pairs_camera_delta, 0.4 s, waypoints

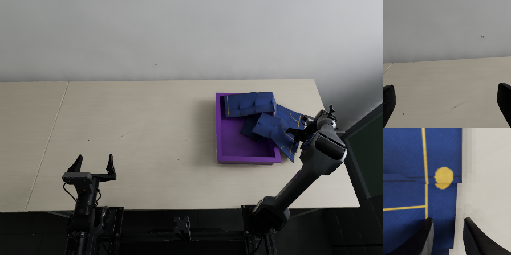R 500 78 1028, -2 50 87, 88 42 -21, 29. L -346 112 793, -4 -82 57, 100 -1 7, 100. Camera 968, -1 -49 -87

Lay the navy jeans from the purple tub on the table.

R: position x=+2 y=+5 z=+13 rotation rx=-0.1 ry=+0.9 rz=-0.4 grip=-29
